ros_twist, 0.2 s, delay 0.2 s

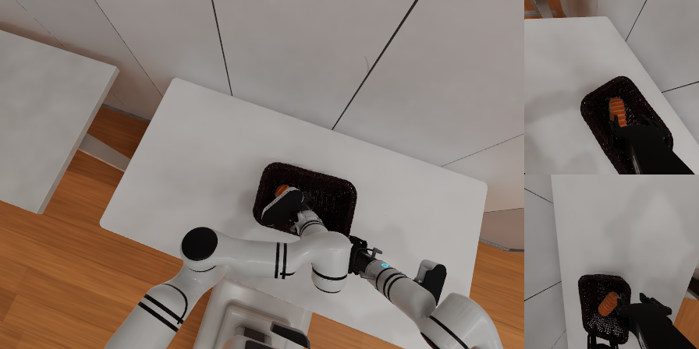R 338 -126 150, 25 27 -93, -96 -8 -28, 43. L 412 37 143, 39 18 -90, 82 -51 26, 61. Camera 286 100 889, 22 8 -97, 34 -94 0

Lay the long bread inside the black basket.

right_twist: {linear: {x: 0.000, y: 0.000, z: 0.000}, angular: {x: 0.00, y: 0.00, z: 0.00}}
right_gripper: {position: 0.044}
left_twist: {linear: {x: 0.002, y: 0.005, z: -0.002}, angular: {x: 0.02, y: 0.00, z: 0.00}}
left_gripper: {position: 0.062}
